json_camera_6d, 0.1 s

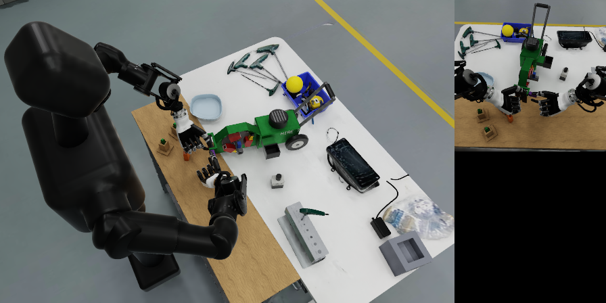R -63 16 1318, -8 -85 52, -13 53 84, 34, tips -41 124 186, -43 178 203, -47 126 145, -65 132 133, -87 137 128. L -65 -16 1336, 88 47 -9, -20 54 82, 15, tips 36 112 196, 39 163 208, 41 119 149, 61 124 139, 84 127 136. Camera 1270, 0 -50 -86
{"right": {"position": [-0.063, 0.016, 1.318], "rotation": [0.989, 0.006, 0.151, -0.131, 0.529, 0.838], "gripper": 0.034, "thumb": [-0.041, 0.124, 0.186], "index": [-0.043, 0.178, 0.203], "middle": [-0.047, 0.126, 0.145], "ring": [-0.065, 0.132, 0.133], "little": [-0.087, 0.137, 0.128]}, "left": {"position": [-0.065, -0.016, 1.336], "rotation": [-0.431, 0.700, -0.569, -0.203, 0.539, 0.817], "gripper": 0.015, "thumb": [0.036, 0.112, 0.196], "index": [0.039, 0.163, 0.208], "middle": [0.041, 0.119, 0.149], "ring": [0.061, 0.124, 0.139], "little": [0.084, 0.127, 0.136]}}

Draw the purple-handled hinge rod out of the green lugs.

{"right": {"position": [-0.056, 0.012, 1.319], "rotation": [0.983, 0.027, 0.181, -0.168, 0.532, 0.830], "gripper": 0.031, "thumb": [-0.041, 0.124, 0.186], "index": [-0.043, 0.178, 0.203], "middle": [-0.047, 0.126, 0.145], "ring": [-0.065, 0.132, 0.133], "little": [-0.087, 0.137, 0.128]}, "left": {"position": [-0.065, -0.016, 1.336], "rotation": [-0.431, 0.701, -0.569, -0.202, 0.539, 0.818], "gripper": 0.000, "thumb": [0.036, 0.112, 0.196], "index": [0.039, 0.163, 0.208], "middle": [0.041, 0.119, 0.149], "ring": [0.061, 0.124, 0.139], "little": [0.084, 0.127, 0.136]}}
